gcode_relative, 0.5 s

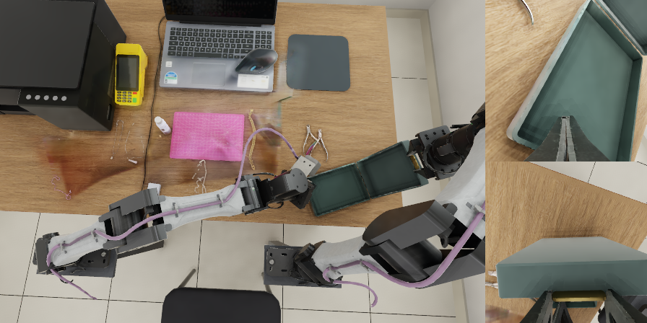R 252 -536 187, -1 2 -100, -95 -32 0, 35. L 208 -334 27, 20 -77 -61, -58 -60 56, 0. Camera 89 -142 808, 23 1 -97, 4 -100 0

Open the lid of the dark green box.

T1 G91 G1 X0.8 Y-0.1 Z-0.5 A0.1 B0.0 C-0.1 S32.5
T2 G91 G1 X1.1 Y0.2 Z-0.6 A-0.1 B0.4 C-0.4 S0.0
